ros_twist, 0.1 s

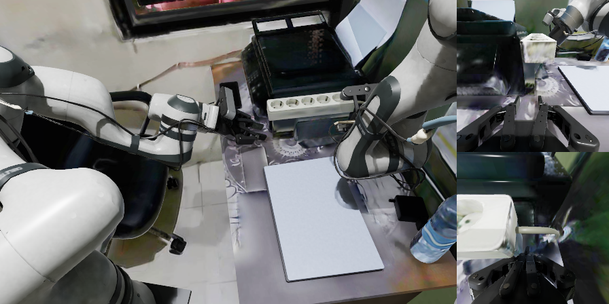R 608 -198 24, 60 11 -80, 20 -98 2, 0. L 573 72 23, 24 -86 -46, -96 -27 0, 47. Camera -103 -2 704, 64 18 -75, 17 -98 -9

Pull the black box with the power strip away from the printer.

right_twist: {linear: {x: -0.016, y: 0.054, z: 0.001}, angular: {x: 0.00, y: 0.00, z: 0.00}}
right_gripper: {position: 0.000}
left_twist: {linear: {x: 0.000, y: 0.000, z: 0.000}, angular: {x: 0.00, y: 0.00, z: 0.00}}
left_gripper: {position: 0.047}
